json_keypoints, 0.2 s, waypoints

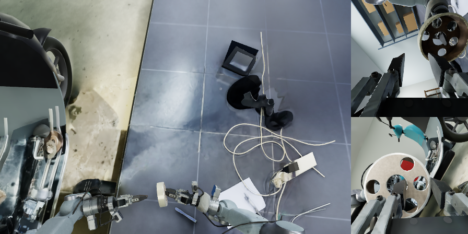R 346 34 400, 27 95 16, 51 0 -86, 39. L 303 111 485, 16 -99 -1, 33 6 -94, 37. Camera 79 -36 1670, 45 1 -89, -1 -100 -2
{"right": {"points": [314.3, -79.7, 381.3, 331.6, 34.4, 425.4, 361.3, 34.4, 374.8]}, "left": {"points": [284.6, 229.6, 486.2, 312.8, 112.8, 458.3, 294.0, 109.4, 512.1]}}

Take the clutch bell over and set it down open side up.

{"right": {"points": [314.7, -80.7, 383.5, 342.8, 31.3, 417.8, 352.8, 32.3, 400.5]}, "left": {"points": [286.8, 224.6, 485.0, 312.0, 106.9, 459.1, 293.1, 104.4, 511.3]}}
